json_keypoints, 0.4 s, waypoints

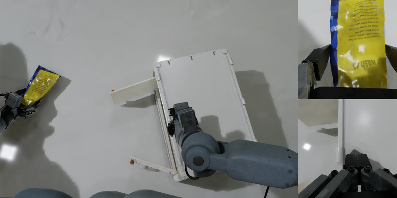R 357 10 283, 43 24 -87, 49 -87 0, 0. L 357 564 63, 76 -22 -61, -28 -96 0, 75. Camera 109 40 1463, 23 6 -97, 24 -97 0
{"right": {"points": [305.3, -18.7, 387.0, 352.2, 19.2, 282.7, 361.9, 1.7, 282.6]}, "left": {"points": [265.8, 591.3, 136.6, 343.7, 518.9, 63.4, 370.3, 609.8, 63.2]}}

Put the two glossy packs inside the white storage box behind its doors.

{"right": {"points": [300.6, -22.9, 377.8, 345.3, 13.4, 272.0, 355.0, -4.0, 272.0]}, "left": {"points": [220.8, 492.3, 135.5, 280.3, 407.4, 69.3, 314.3, 449.9, 67.6]}}
